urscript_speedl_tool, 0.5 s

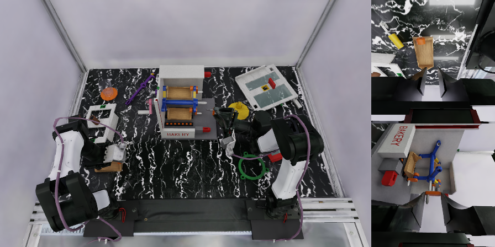R 113 817 540, -95 3 31, -3 -100 1, 40. L -344 868 346, 26 97 1, 1 1 -100, 30. Camera 959, -1 86 52, 100 1 0

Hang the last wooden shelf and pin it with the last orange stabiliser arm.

speedl(in_tool([-0.001, 0.000, 0.000, 0.00, 0.01, 0.00]), a=5) # right
rq_move(255) # right
speedl(in_tool([0.000, 0.000, 0.000, 0.00, 0.00, 0.00]), a=5) # left
rq_move(169) # left
